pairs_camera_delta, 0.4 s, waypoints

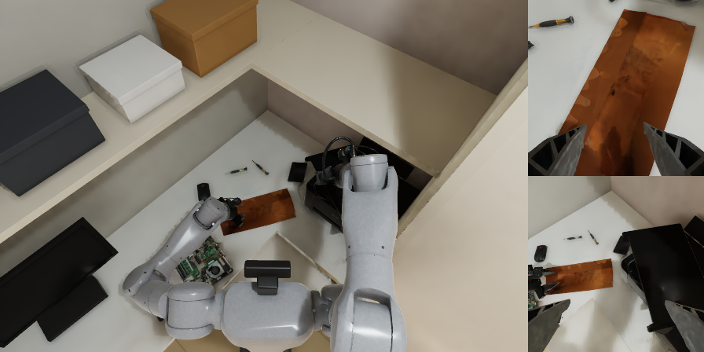R 205 -1 956, -10 -1 100, 99 -11 9, 82. L -108 154 1390, 35 7 93, 65 70 -29, 51. Camera 1339, 0 -56 -83

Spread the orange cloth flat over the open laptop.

L: position x=+24 y=-24 z=+37 rotation rx=-9.9 ry=-1.5 rz=+14.5 grip=-10
